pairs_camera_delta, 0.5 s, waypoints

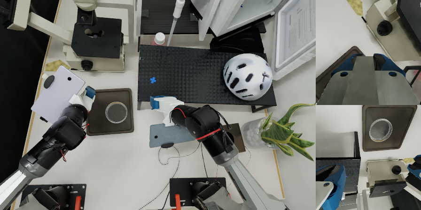R -11 -17 702, -38 -15 91, -92 11 -37, 0. L -256 -42 699, -25 -41 87, 63 -76 -18, 16. Camera 854, 13 -24 -96

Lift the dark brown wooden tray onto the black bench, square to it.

R: position x=+0 y=+0 z=+0 rotation rx=+0.1 ry=+0.1 rz=+0.0 | L: position x=-13 y=+31 z=+25 rotation rx=+2.6 ry=+14.3 rz=-33.8 grip=+7
